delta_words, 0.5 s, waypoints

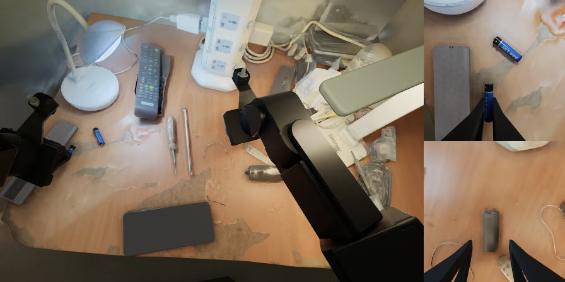R 120 443 226, -11 95 29, 94 0 33, 44. L -238 448 145, 18 92 36, 93 -4 -36, 9. Camera 480, 12 91 39, 99 -13 0

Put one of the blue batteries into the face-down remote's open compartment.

R left 1 near 1 tipaway 0 open 1 L left 61 up 25 near 45 tipaway 3 close 9
